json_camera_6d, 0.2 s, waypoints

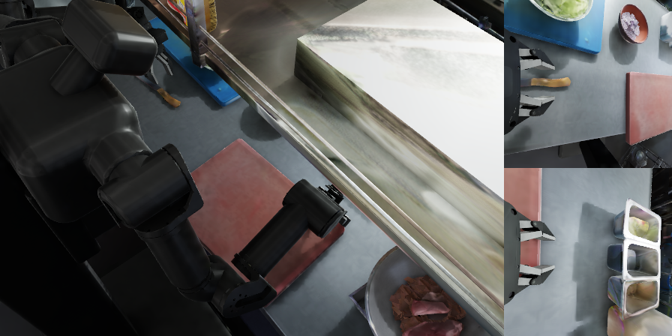R 239 128 1299, 39 19 90, 68 60 -42, 49. L -294 -299 1509, 32 78 54, -72 57 -39, 52. Camera 1171, 0 -57 -82
{"right": {"position": [0.239, 0.128, 1.299], "rotation": [0.623, -0.776, -0.101, 0.679, 0.600, -0.422], "gripper": 0.049}, "left": {"position": [-0.294, -0.299, 1.509], "rotation": [0.613, 0.264, -0.744, -0.721, 0.572, -0.391], "gripper": 0.052}}

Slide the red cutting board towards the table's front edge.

{"right": {"position": [0.222, 0.155, 1.292], "rotation": [0.652, -0.749, -0.119, 0.641, 0.628, -0.441], "gripper": 0.050}, "left": {"position": [-0.294, -0.299, 1.509], "rotation": [0.615, 0.263, -0.743, -0.720, 0.572, -0.393], "gripper": 0.052}}
